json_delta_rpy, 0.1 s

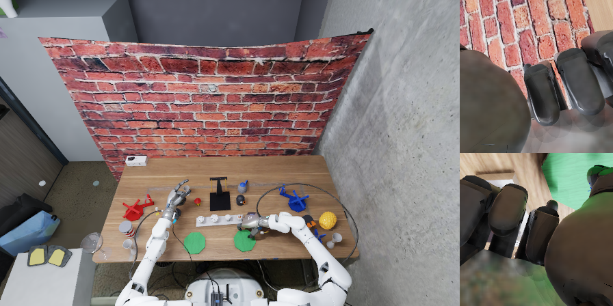R 448 -129 37, 1 1 -100, -69 -73 -1, 44, tips -68 -137 230, -66 -194 230, -30 -139 134, -6 -137 139, 10 -146 127. L 649 186 199, 33 -92 19, 88 23 -42, 95, tips -73 119 217, -77 232 215, -28 153 120, -7 157 116, 12 162 110. Camera -71 -41 1339, 65 0 -76, -2 -100 -1

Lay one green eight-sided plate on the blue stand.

{"right": {"position": {"x": 0.9, "y": 0.3, "z": -4.4}, "grip": 0.46}}
